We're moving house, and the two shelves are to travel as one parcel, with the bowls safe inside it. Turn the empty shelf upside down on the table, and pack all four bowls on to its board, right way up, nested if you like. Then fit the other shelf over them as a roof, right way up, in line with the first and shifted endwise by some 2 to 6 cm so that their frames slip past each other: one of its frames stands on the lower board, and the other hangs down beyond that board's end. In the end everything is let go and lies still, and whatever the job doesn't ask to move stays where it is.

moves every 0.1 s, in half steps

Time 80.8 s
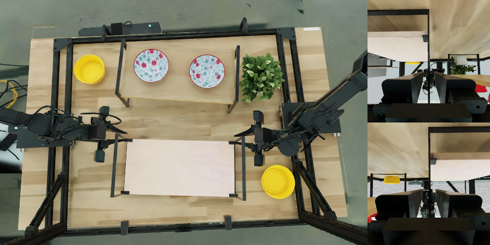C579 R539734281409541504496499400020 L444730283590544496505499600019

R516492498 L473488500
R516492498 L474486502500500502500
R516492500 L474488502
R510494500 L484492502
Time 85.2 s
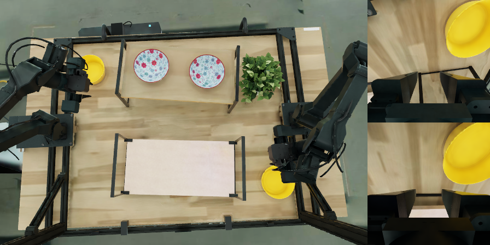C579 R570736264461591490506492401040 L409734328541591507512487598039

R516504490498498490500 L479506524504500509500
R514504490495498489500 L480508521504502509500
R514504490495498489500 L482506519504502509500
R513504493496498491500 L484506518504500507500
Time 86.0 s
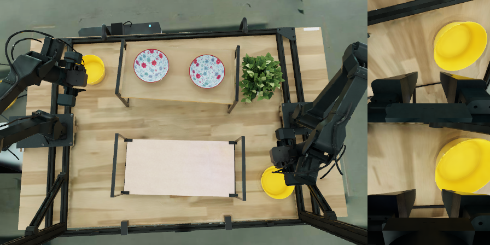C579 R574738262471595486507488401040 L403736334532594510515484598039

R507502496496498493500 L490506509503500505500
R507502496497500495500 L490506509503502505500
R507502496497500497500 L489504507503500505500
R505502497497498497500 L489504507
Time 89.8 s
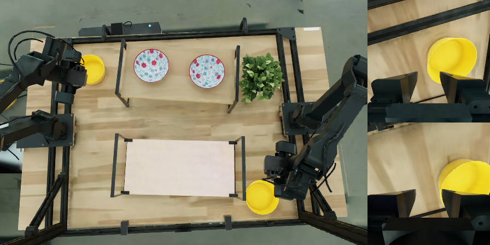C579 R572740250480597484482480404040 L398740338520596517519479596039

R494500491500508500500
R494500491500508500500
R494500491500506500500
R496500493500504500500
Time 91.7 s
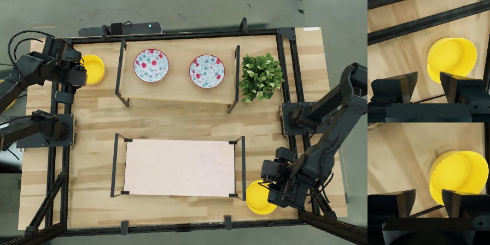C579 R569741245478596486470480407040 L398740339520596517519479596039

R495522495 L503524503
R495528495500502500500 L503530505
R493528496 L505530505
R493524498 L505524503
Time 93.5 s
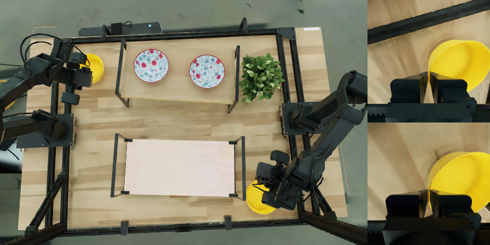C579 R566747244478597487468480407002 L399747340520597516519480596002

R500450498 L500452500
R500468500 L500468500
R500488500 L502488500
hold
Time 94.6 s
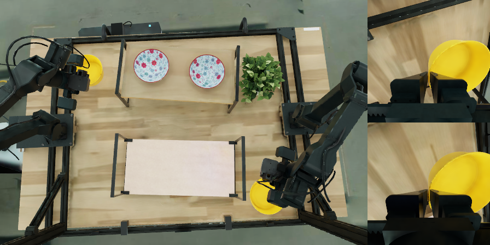C579 R567733246478596485468478408002 L405731330524595518519477596002

R503432520496500499499 L537418417502500491498
R503430520496498499499 L537418417502500491498
R499430521496498501499 L539420416502500491498
R495430522496500501499 L543422415502500491498
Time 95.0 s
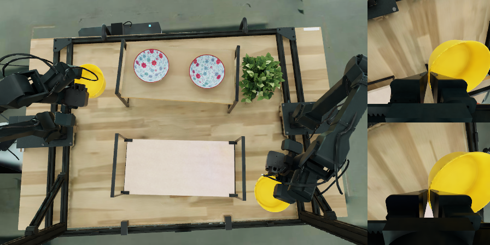C579 R567719250478596482469475408002 L413715313530593520518474595002

R487432524496500499499 L550426418502498491498
R483434523 L554430417502498493498
R481452517 L540454443
R484470510498500500499 L525476469
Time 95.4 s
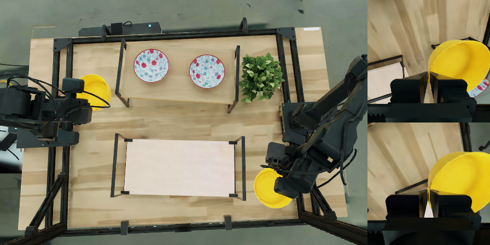C579 R564708254479596480469474409002 L421703300534592522516471595002

R485478508 L518488481500502500498
R486480510 L518486481
R486480510498498499499 L518486481500500498498
R483480508 L518486481
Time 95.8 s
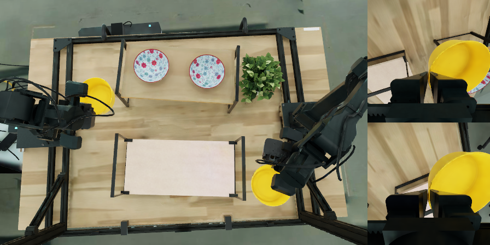C579 R561703256479595478469473409002 L425701296534591522516471594002

R483478508 L518488479
R485480508 L516488482501500498498
R483484508 L518490481
R479488507 L520492481
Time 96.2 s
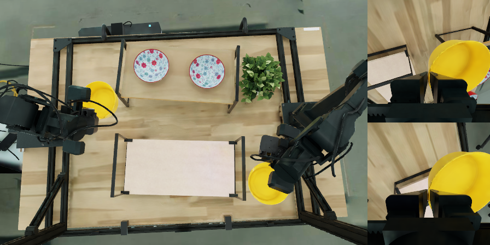C579 R557700257480595478469472409002 L429698292536591522516470594002

R477488508 L522492480
R477488508 L522492480
R478488510498500500499 L522492480
R476488510 L522492480
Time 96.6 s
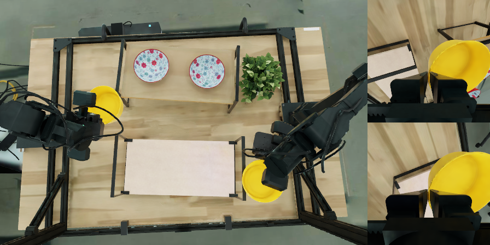C579 R553698259479595478469472409002 L433697288536591522516470594002

R475488508 L520492483
R479490505 L519492483
R479494507 L520496483
R475498506 L522500482
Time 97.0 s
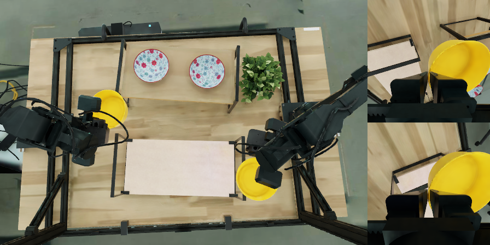C579 R548696260479595477469472409002 L437696284535591523516470594002

R473500507 L524502482
R475502506 L524500480501500498498
R473500507 L524502480
R473500507 L522502480
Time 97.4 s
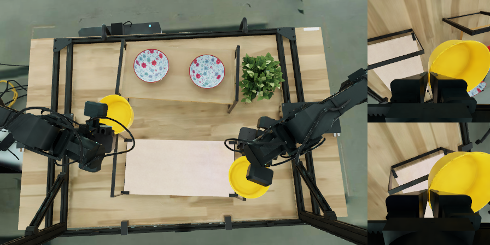C579 R543696262480595477469472409002 L442696281536590523516469594002

R473500507 L522500480
R475500506 L520500483
R477504506 L520504483
R477510506 L522508480
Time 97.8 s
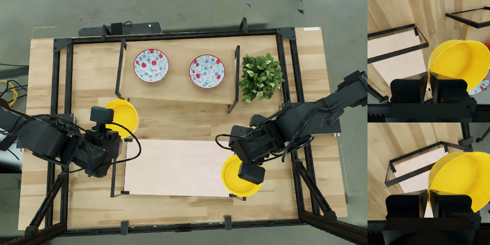C579 R538697263480595477469472409002 L446697277536590523516469594002

R476512504 L522508480
R476512504 L522510480500498502498
R477510506 L520510483
R475510506 L520510481
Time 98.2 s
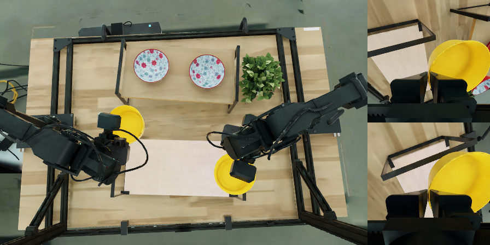C579 R533699264480595477469472409002 L450699273535591524515469594002

R475510506 L520510481
R479510505 L520510483
R479512505 L519512483
R480516503 L516514482498502500498
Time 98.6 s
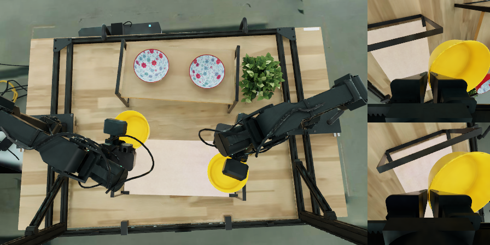C579 R529702265480595477469472409002 L454701270535591524515469594002

R480520503 L516518480
R481520505502500500499 L516518480499500502498
R479518505 L516518480
R479518505 L516516482
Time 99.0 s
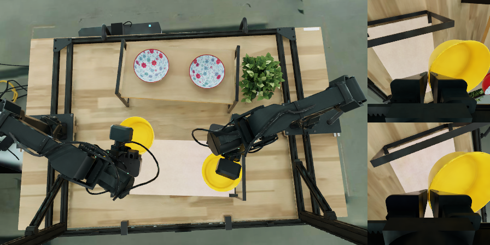C579 R525706266480595478469472409002 L457705266534591523516470594002

R481518505 L516516482
R483518504502500501499 L514516482500500502498
R484520504 L512518483
R484522502 L510520483499500502498
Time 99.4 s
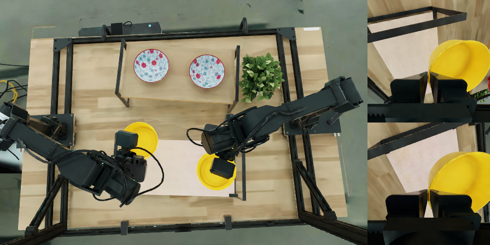C579 R521709266479595479469473409002 L459708262533591523516471594002

R484524504 L510522481
R484522504 L510522481
R484522504502500500499 L510524481500500502498
R485522506 L508524482
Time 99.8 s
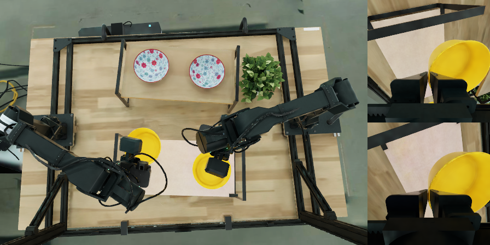C579 R518714267480596479469473409002 L461713258532592522517471594002

R485524506 L508522482499500504498
R484522504 L508520484
R486520503502500501499 L506522484
R486524503 L504524485499500502498
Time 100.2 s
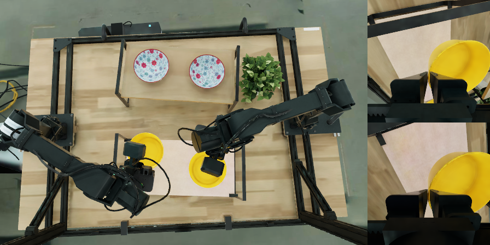C579 R516718268479596480469474409002 L462717255531593522517472595002

R487526505 L504526483
R489526505502502500499 L504524483499500502498
R489524505 L504526485
R488524503 L504526483499500504498
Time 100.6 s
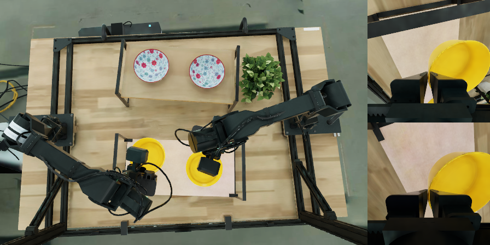C579 R513723269479596481469475408002 L463722252529593521517473595002

R486524503502500500499 L502526483
R487522505 L502522483
R489522505502500501499 L503524485499500502498
R493522504 L499526488499500504498
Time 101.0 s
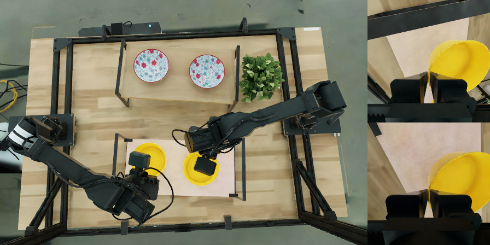C579 R511728269479596482468476408002 L464727249527594520518474595002

R492522502504500499499 L499524488497500505498
R492520502 L500522490497498505498
R492518502 L500520490
R492516502502500501499 L498518492501500504498
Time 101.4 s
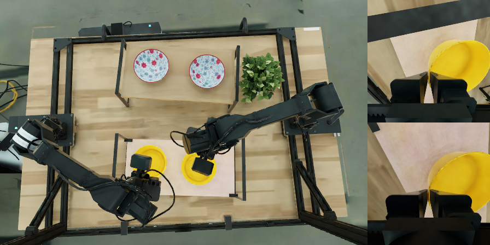C579 R510732270479596484468478408002 L463731247524595519518476595002

R495514503 L500514492
R497514503 L500512492499500502498
R496512501 L500512492
R496512501 L501512494
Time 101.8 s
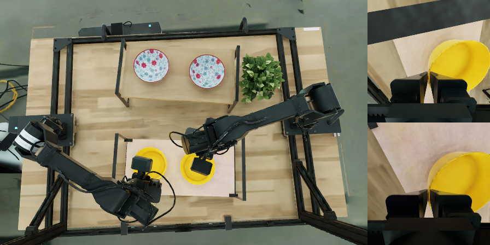C579 R509734270479597485468478408002 L463733245523595519518477596002

R496510501 L499512496499500502498
R497510503502502501499 L499510496
R499504502 L500506498
R500504500 L500506498
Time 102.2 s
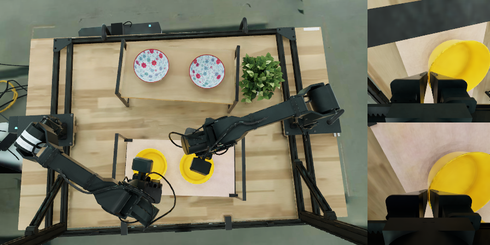C579 R508736270478597486468479407002 L463735245522596518518478596002

R500506500 L500508500
R500508500 L500508500500500502498
R498506500 L500508498
R498504500 L500506498
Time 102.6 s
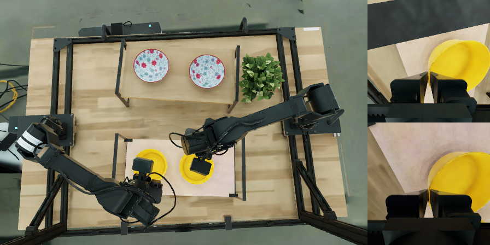C579 R508737270478596486468479407002 L463736245522596518518477596002

R500506502 L500506500
R500506502 L500506500
R500506500 L500506500499500502498
R500506500 L500506500
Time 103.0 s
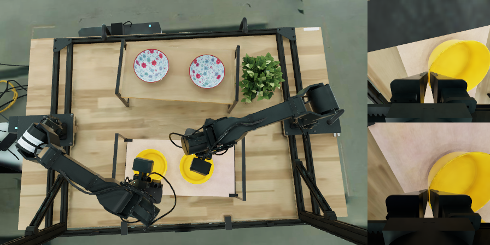C579 R508738270478596486468479407002 L463737244521596518518478596002

R500506500 L500506498
R500504502 L498506500
R500504500 L500508500
R500506500 L500508500
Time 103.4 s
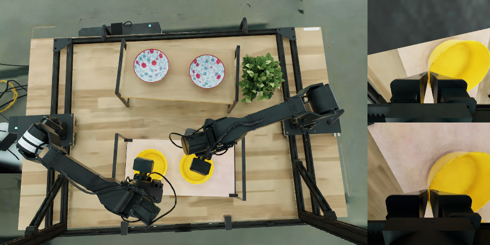C579 R508738270478596485468479408002 L463738244521596518518478596002

R500508500 L500506498
R502508501 L498504500
R502506501
R502504501
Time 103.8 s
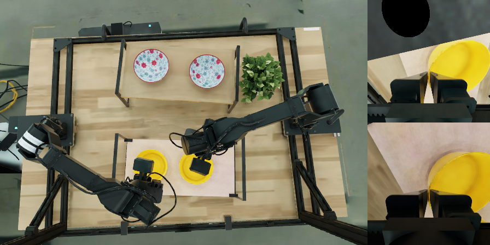C579 R508738270477596485469478408002 L463739244521596518518478596002

hold
R502504501
R502504501
R502504501
hold
R502504501
R502504500
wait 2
R500502502502500500514 L500500500500500502514
R500502502502500500513 L500500500500500502512
R500502502501500498510 L501500498500500500509
hold
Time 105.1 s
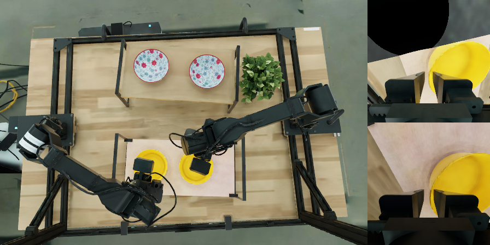C579 R508739271478597486468480407014 L463739244520596518519478596013

hold
hold
R504484501 L495476497
R507468504 L490452494
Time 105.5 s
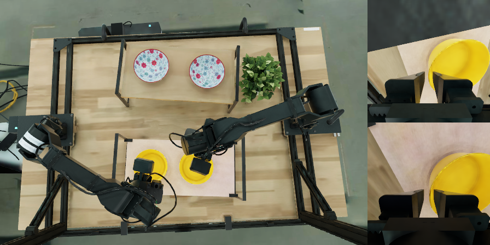C579 R509737271479597486468480407014 L463736244520596518519478596013

R506464507503498503500 L492450508500500498500
R506472509507494504500 L496462524501498496500
R513462538516484508500 L499456556503498495527
R519446568525476510500 L499442579503498495527
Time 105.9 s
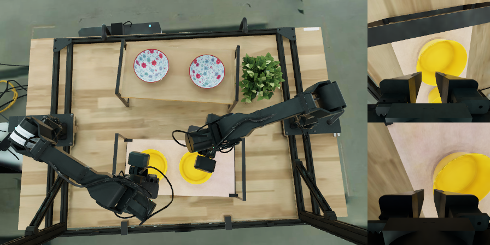C579 R511730276475597492476485404014 L462726251523596519517477596031

R521436585529476509526 L500430593503498495516
R521436587527478508526 L500428595505498495500
R521434587525480508516 L501426597505498495500
R521432587525480508500 L501426598505498495500
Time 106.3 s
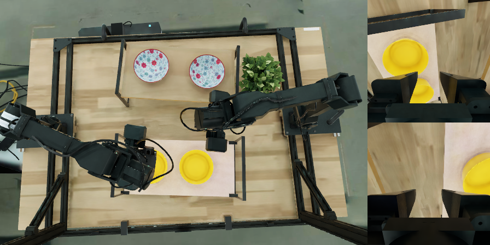C579 R515717293470595505491502400040 L462712270525594521515474596039

R520434582524480506500 L501432597505498495500
R518438580524480504500 L501440597507498494500
R511462553515488503500 L502462567505498495500
R506482523509494502500 L502482541
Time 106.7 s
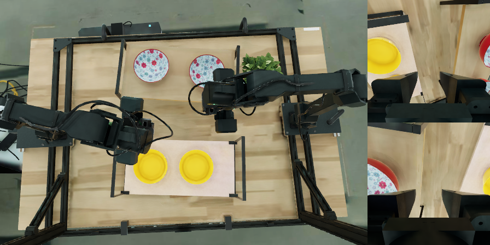C579 R518707306466593513503515401040 L462702287528593525512471595039

R502494508 L502490524
R505494511504498501500 L500490527501500498500
R503494512504498499500 L501490529
R503494512504496499500 L501490529
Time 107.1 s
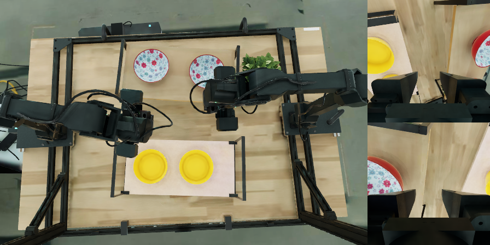C579 R518705307465593515504517402040 L463700292529592525512470595039

R502494510 L502490526501498498500
R502494510504496501500 L502490526
R502492510 L500494527
R503494512504498501500 L501496529501500498500
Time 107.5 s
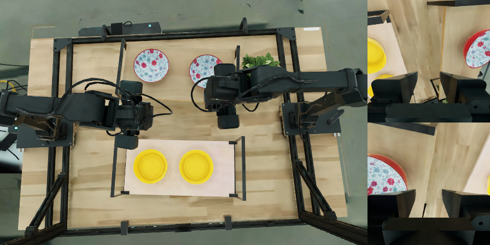C579 R518704309465592516506519402040 L463698298530592526511469595039

R503496512504496501500 L501498529
R503496512504496499500 L501500531504500499500
R503494512504496499500 L501500529
R503494512504498501500 L501500529503498497500
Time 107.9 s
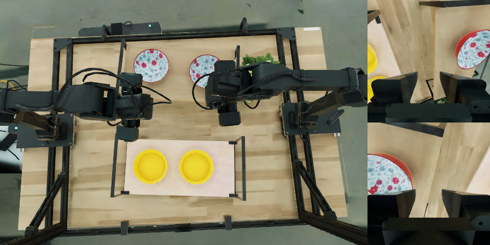C579 R519703312464592517508522403040 L463698303531591528510468594039

R502494510504498501500 L503498528
R502496510504498501500 L503500528
R503496512506496501500 L501500529501500498500
R503498512506496499500 L503504528
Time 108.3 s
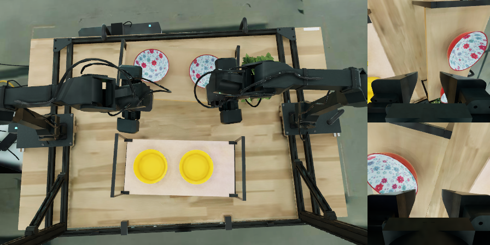C579 R519702314463591520510525404040 L463698309532590529509467594039

R503498512506496499500 L502506526501500498500
R503498512506496501500 L502506524
R503500512506496501500 L501506522502500500500
R500500508 L501504520
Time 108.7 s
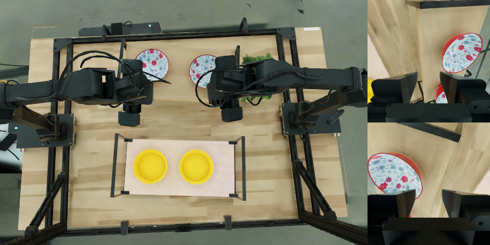C579 R520702316462590522512529405040 L464699314533590530508466594039

R502498508504498499500 L500504518501498498500
R502498508504498501500 L500504516
R501498506 L501504514
R501500506502496500500 L501502512502500500500
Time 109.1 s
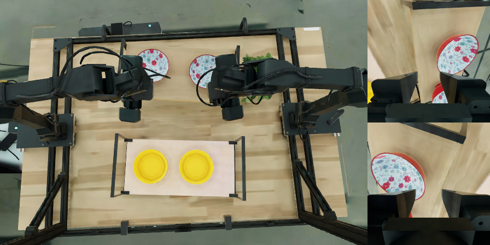C579 R520702317462589524513531406040 L464700317533589531507465593039

R501498506 L501502512
R501500506502498500500 L501504512
L500502508
R500500502502498500500 L501504506
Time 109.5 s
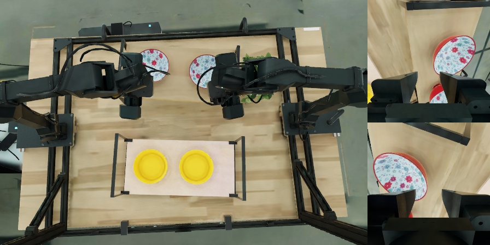C579 R520702318461589524515531406040 L464700319533589531507465593039

R499500504504498499500 L501504506501500498500
R499502504 L501504506
R500502502504498501500 L501504506
R500502502 L501504506
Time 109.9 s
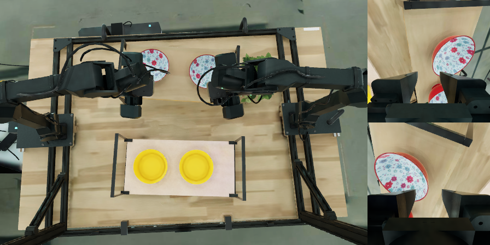C579 R520702318461589525516533407040 L464701321534588532507464593039

L501504504
R501500504 L501502504
R500500502502498500500 L501504504
R499500502 L501502504502500500500
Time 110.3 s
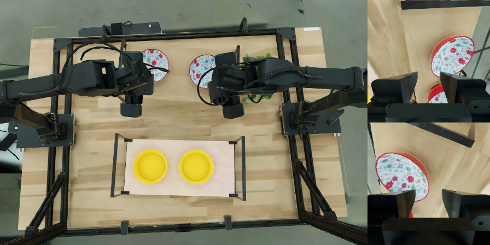C579 R520702319461588526517534408040 L464702321534588532507464593039

R500502502502498500500 L501504504
R500502502 L501504504
R500502502502498501500 L501502504
L501502504
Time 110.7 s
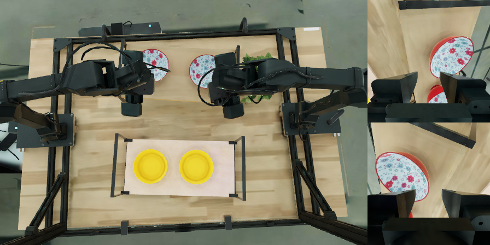C579 R520703319460588526517535408040 L464702322534588533507463593039

R499500502504498499500 L501502504501500498500
L501504504
R500502502 L501504504
hold
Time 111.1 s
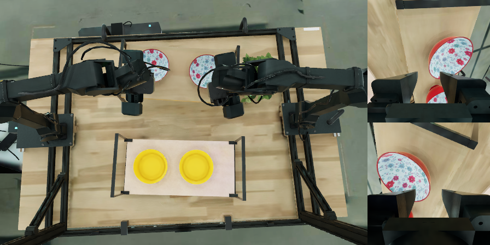C579 R520703319460588527518536409040 L465703323535588533506463593039

hold
hold
hold
R495510505 L505510503
R489520507 L508520508
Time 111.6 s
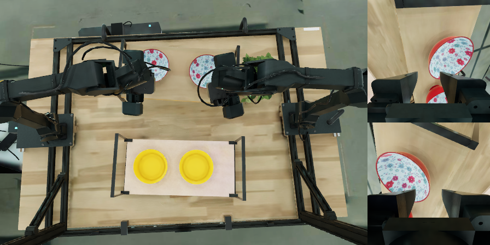C579 R519704320460588527518537409040 L465704323535587533506463593039

R486526510 L511526510
R486528510500498502500 L511526510
R489518507 L508518508
R491516504 L508518506
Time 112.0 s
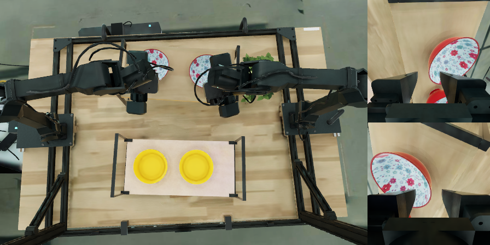C579 R517708321459587527519537409040 L467708325535587533506463593039

R491520504 L508518506
R489522507 L508522508
R493514506 L506516507
R497506503500500500460 L502506501500500500461
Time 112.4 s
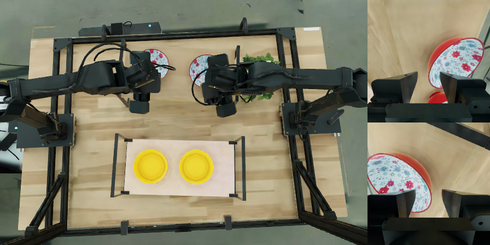C579 R515711322459587527519537409033 L468712327535587533506463593033

R500502500500500500460 L500502500500500500460
R500502500500500498474 L500502500500500500474
R500500500500502500494 L500500500500500500494
hold
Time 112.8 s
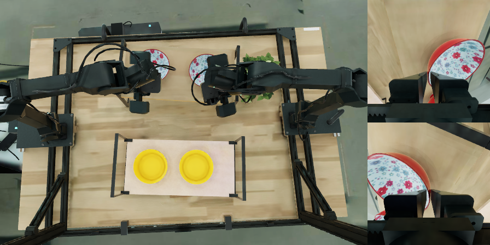C579 R515712322460587527519537409006 L468712327535587533506463593005

hold
hold
R500486500 L500486500
R500474500 L500472500
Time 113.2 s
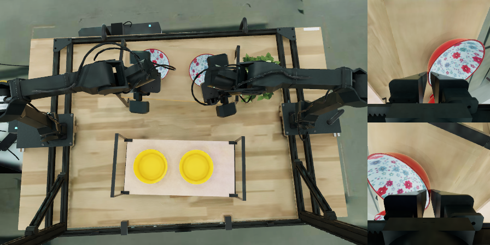C579 R515710322460587527519537409006 L468710326535588533506463593005

R498456500 L500456500
R500450500 L500450500
R500466500 L500468500
R500488500 L500488500
